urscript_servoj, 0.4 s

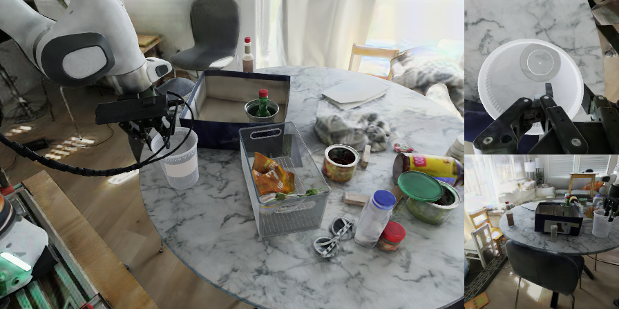R joints -8 -13 -1 -164 -6 156 -49, 374 -61 125, 7 -6 -100, -70 71 -9, 39. Camera 133 -579 569, 51 53 -68, 69 -73 -6
servoj([-0.1452, -0.2252, -0.0092, -2.8552, -0.0997, 2.7307, -0.8599])
rq_move(144)

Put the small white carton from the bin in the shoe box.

servoj([-0.1327, -0.2445, -0.0892, -2.6623, -0.0619, 2.4519, -0.9673])
rq_move(180)
